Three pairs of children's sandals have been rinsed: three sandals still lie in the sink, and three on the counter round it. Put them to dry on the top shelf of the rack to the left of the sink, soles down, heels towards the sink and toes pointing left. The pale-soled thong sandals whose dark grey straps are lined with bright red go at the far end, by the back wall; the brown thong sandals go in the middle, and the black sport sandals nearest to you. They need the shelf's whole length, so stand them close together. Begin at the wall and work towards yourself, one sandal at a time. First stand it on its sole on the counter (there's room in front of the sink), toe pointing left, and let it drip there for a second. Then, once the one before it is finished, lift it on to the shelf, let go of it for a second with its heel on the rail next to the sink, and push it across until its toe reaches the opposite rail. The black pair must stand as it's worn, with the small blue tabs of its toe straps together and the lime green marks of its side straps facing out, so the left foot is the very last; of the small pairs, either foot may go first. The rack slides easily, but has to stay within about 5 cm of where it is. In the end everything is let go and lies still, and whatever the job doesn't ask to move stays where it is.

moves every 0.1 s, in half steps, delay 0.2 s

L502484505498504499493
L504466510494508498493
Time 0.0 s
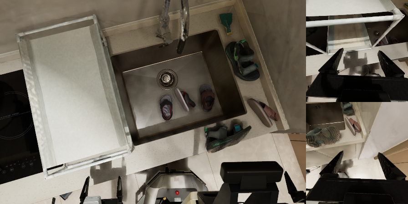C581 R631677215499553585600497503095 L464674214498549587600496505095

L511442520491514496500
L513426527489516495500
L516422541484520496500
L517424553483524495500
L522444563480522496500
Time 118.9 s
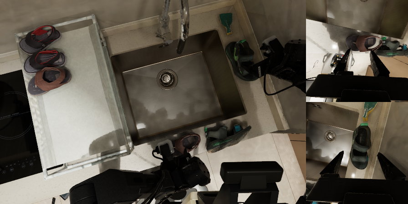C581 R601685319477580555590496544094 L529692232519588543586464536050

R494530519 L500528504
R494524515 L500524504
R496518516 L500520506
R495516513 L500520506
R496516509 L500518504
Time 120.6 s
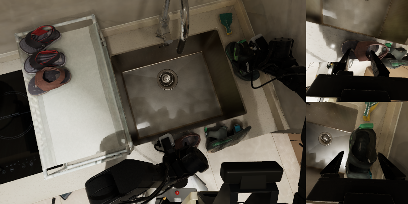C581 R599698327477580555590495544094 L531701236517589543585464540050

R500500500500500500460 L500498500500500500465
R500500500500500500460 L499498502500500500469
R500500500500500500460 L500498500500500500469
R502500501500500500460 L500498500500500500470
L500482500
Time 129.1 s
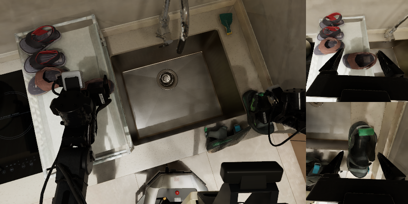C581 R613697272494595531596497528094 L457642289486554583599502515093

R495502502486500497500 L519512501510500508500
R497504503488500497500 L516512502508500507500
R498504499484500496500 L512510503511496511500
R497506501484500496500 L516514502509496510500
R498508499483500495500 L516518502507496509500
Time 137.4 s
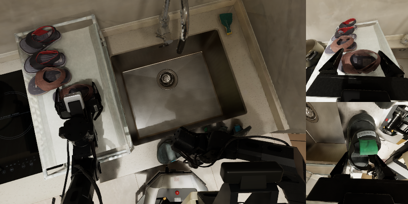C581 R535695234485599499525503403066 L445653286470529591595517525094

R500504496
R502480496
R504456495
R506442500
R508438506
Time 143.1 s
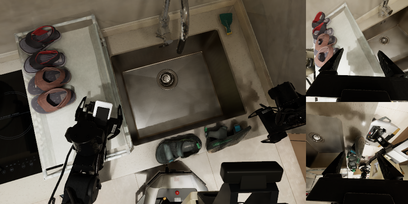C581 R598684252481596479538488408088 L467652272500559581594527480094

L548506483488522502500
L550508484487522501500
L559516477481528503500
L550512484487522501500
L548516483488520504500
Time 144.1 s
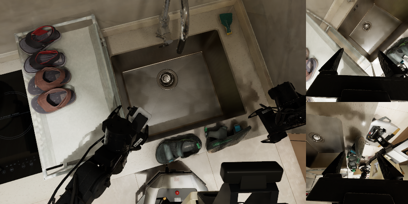C581 R598684252481596479538488408088 L489659262520578559579523443094

L548522477485522505500
L556526469482526508500
L549522475485522505500
L550524473484522507500
L557526467482524508500
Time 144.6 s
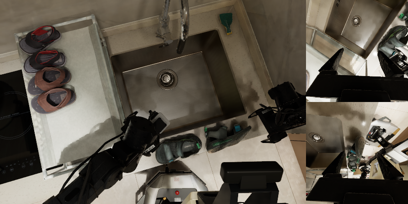C581 R598684252481596479538488408088 L500664256525586544566518427094

L550522473485520505500
L551528471484522507500
L556528464481524509500
L550524468484520507500
L552528467485522509500
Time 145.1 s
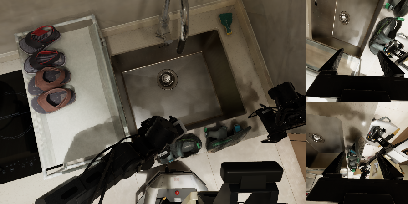C581 R598684252481596479538488408088 L511670249526593527551511415094

L552528463484522508500
L553526466484520507500
L532518479491512505500
L527514483494512504500
L525510480492512503500
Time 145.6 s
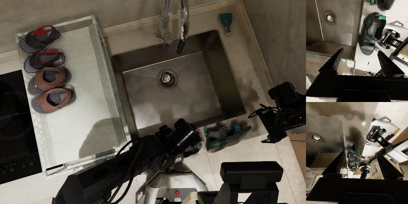C581 R598684252481596479538488408088 L522676241522597512537503407094

L527508481492510503500
L525510482495510502500
L521508487495508502500
L518506488496506500500
L517506490496506500500
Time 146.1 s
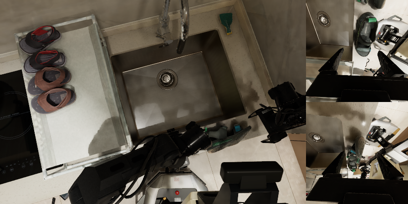C581 R598684252481596479538488408088 L526678238519598506530500405094

L518504488496506500500
L517504490497506501500
L513502490
L507500494
L505498498
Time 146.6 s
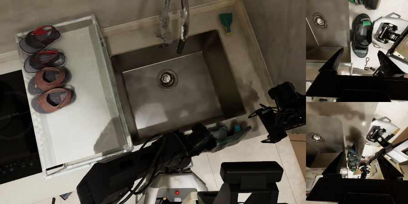C581 R598684252481596479538488408088 L529680235518598502526497404094

L503498497
L503498497
L503498497
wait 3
R500500500500500500460
R500500500500500500460
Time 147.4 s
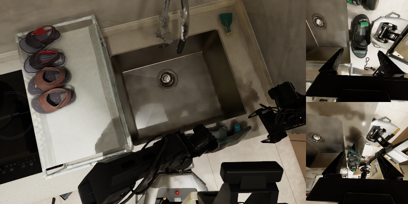C581 R598684252481596479538488408088 L530680235518598502525497403094

R496514498500498500470 L505516498498498499500
R494528500500496500489 L512534496499494497500
R492538494 L512550496501494498500
R490540492496496498500 L509556495499496502500
R491534490 L504550495
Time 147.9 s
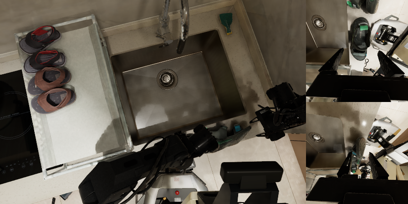C581 R598687252481596480539489409044 L532683235520598503528497404094

R492524493 L503538497499498502500
R494518493 L503532499
R496516494 L502526501
R496516494 L500524500
R496514494 L500522500
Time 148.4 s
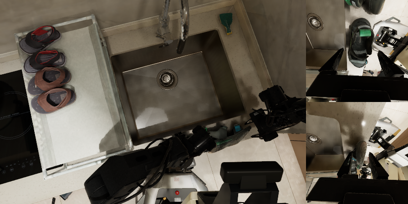C581 R597693251482596479540487409044 L534692234520598504531497405094

R495512496 L501520498
R495512496 L501520498
R495512496 L500520500
R496508494 L497516501
R495504496 L498510499
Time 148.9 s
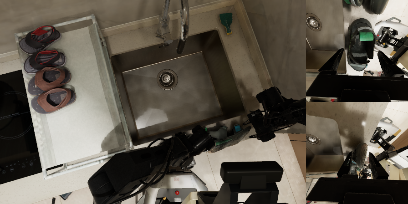C581 R596696250482596478540487409044 L535696234520598504531497405094

R496502498 L498506499
hold
hold
hold
hold
hold
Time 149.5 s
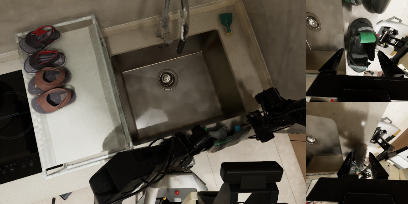C581 R596697250482596478540487409044 L535697234520598503530497405094

hold
hold
R500500500500500500460 L500498500500500500460
R500500500500500500460 L500498500500500500460
R501500498500500500471 L500496500500500500460
R500498500500502500484 L502496501501500498460
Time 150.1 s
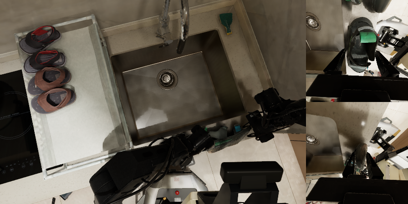C581 R596697250482596478540487410023 L535698234520598503530497405072

R502498501500502500485 L502496501501500498460
R502498501500502500486 L502496501501500498460
R502478501500502500486 L500474500
R502458501 L500454500
R495448502505498504490 L497428514504500495490
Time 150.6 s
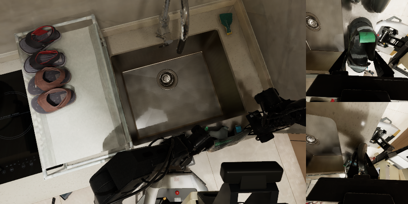C581 R596697249482596477540486409014 L534697234519598503530497405064

R489446506511496509490 L491412527506500492490
R485460505515494511490 L484412534506498490490
R483472504517494511490 L480416537509498489490
R484480502517494511490 L477422536509500489490
R493486497510496508490 L486448524506498492490
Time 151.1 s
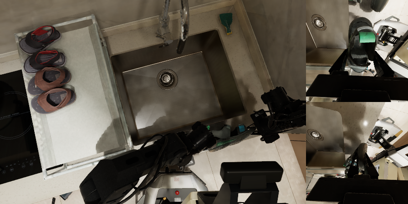C581 R594688251479596484542494409014 L531683237521598503528497404064

R490488498511494509490 L483448525506498492490
R482490501516492513490 L477440530506500492490
R480490501518492514490 L470428535508498490490
R488490497511496509490 L482448527507498492490
R488492497511496509490 L479450524507498492490
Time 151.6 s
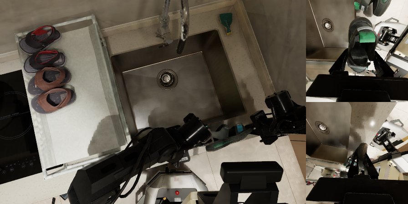C581 R591686252472596495546509412014 L526670243526596506526500403064

R482494501516494513490 L470444526507500492490
R478492500518492514490 L465432533508500490490
R486492497511494509490 L477450525508498490490
R486492498511494509490 L471456523507496492490
R482494501516492513490 L460450525507500494490
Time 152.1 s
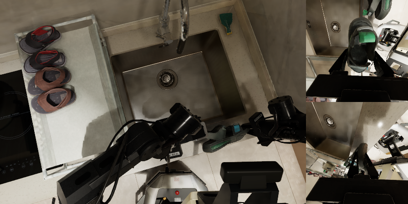C581 R587686252464593505549524416014 L520658249530595511525503403064

R478494500519492517490 L450440532510498491490
R479494498520492515490 L445442529512496492490
R479494498520492515490 L436450525510496496490
R479494498518492514490 L440458521508496497490
R481496499518492514490 L435464521510494497490
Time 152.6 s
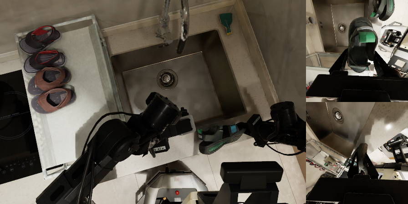C581 R583685254454587517551541424014 L510648254534593515523507403064

R478494500522492515490 L432470519511496500490
R481494499519494512490 L433474516508494501490
R478494495520492515490 L432476513507492503490
R473494498524490516490 L425482515508492506490
R484498496515492511490 L448486511507494503490
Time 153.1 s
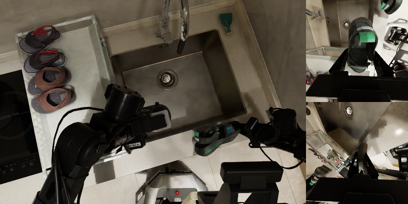C581 R578685254444578528549559436014 L495642257534592520523512404064

R483498495515492511490 L448490507508492506490
R478498500523492514490 L441492506508494507490
R476500496524490516490 L429494505507492509490
R475504492522490515490 L431498504507492509490
R476508495521490513490 L429500504506490511490
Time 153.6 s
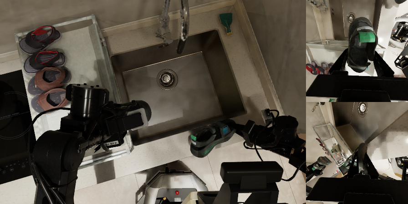C581 R573684255434565538546575452014 L481641260529592524524517405064

R477510493519490512490 L430502502506490511490
R479514494517492511490 L435510501503490508490
R481518492516492509490 L444514499500492506490
R488514493508494506490 L464510498498494506490
R492522493505496504490 L475516498
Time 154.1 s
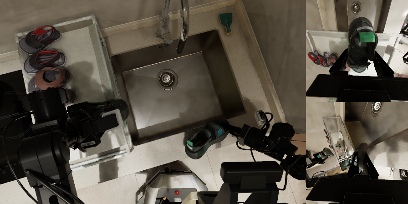C581 R568685255425549544540587471014 L465642260522593530527524407064

R493524497507496505490 L480518501
R497524497 L486512498
R502526496 L494510500
R502518501 L499510502
R502518501 L503508499
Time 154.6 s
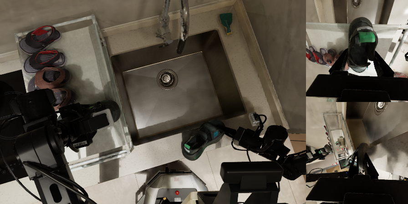C581 R566690254422545544538589476014 L460646260520594529528522407064

R503518499 L503504499
R501516498 L503504499
R500516500 L502506501
R502512501 L503504499
R503508499
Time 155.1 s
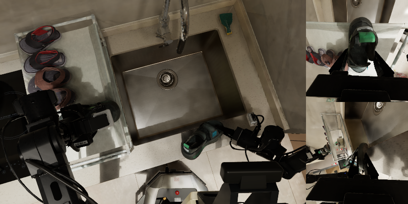C581 R566694254422544544538590476014 L459649260520594529528523407064

L503496499
L502496501
L502496501
hold
hold
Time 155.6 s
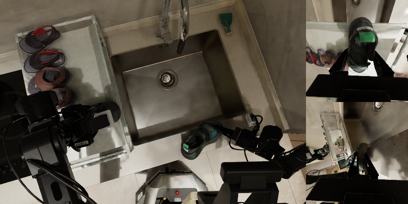C581 R566696254422545544538589476014 L460649260520594529528523407064

hold
hold
hold
R499498502500500500540 L500500500500500500525
R499498502500500500540 L500500500500500500525
R500502500500500500540 L500500500500500500520
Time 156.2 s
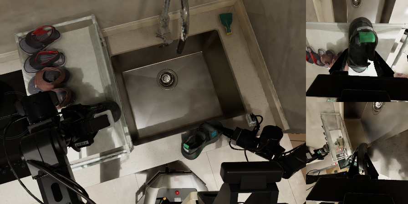C581 R566695254422544544537590476018 L460649260520593529528523407066

R501504498498500499523
R501504498498500499509
L498502499
R510502502
R518498503
